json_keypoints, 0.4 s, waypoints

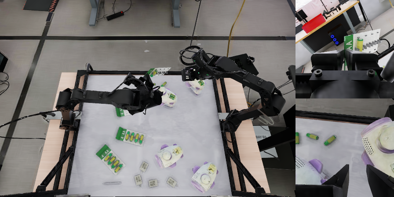R 226 -225 217, 39 24 -89, 19 -96 -18, 20. L 162 18 327, 96 -20 -21, -28 -84 -47, 1. Camera -287 16 1031, 42 0 -91, 1 -100 1
{"right": {"points": [179.9, -254.2, 323.5, 222.3, -205.7, 220.3, 230.2, -244.7, 213.1]}, "left": {"points": [47.3, 41.4, 351.9, 159.3, 8.6, 321.9, 165.2, 26.6, 331.9]}}

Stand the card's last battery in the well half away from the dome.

{"right": {"points": [143.9, -161.2, 377.5, 172.8, -79.4, 292.4, 186.8, -111.1, 275.5]}, "left": {"points": [47.5, 41.2, 351.9, 159.7, 9.2, 322.3, 165.2, 26.0, 331.6]}}
